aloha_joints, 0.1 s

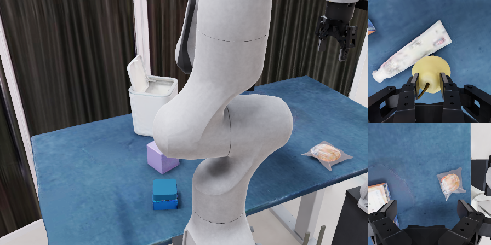R joints -1 -39 1 -154 0 112 45, 324 -252 298, -4 -1 -100, -100 0 4, 85. L joints -11 -6 -16 -158 -2 152 37, 354 81 108, 0 1 -100, -96 28 0, 29. Camera -531 515 711, 80 -29 -52, -33 -94 0
[-0.183, -0.100, -0.271, -2.750, -0.038, 2.652, 0.644, 0.34, -0.014, -0.689, 0.014, -2.681, 0.002, 1.953, 0.778, 1.00]

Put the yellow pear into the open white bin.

[-0.204, -0.287, -0.246, -2.711, -0.103, 2.426, 0.735, 0.00, -0.014, -0.689, 0.014, -2.681, 0.002, 1.953, 0.778, 1.00]
